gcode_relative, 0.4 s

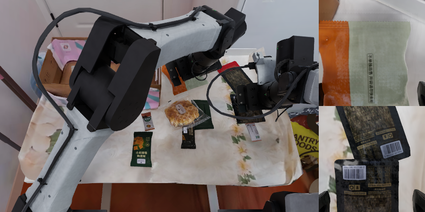R 314 -249 46, 45 4 -89, 11 -99 1, 86. L 408 -77 47, 38 17 -91, 42 -91 1, 98. Camera -25 5 570, 52 0 -86, 0 -100 0

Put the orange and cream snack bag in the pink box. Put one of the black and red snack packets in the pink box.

T1 G91 G1 X2.7 Y-0.5 Z-8.7 A0.5 B0.4 C0.8 S85.6
T2 G91 G1 X4.9 Y5.4 Z-7.7 A1.0 B-0.4 C0.4 S98.2
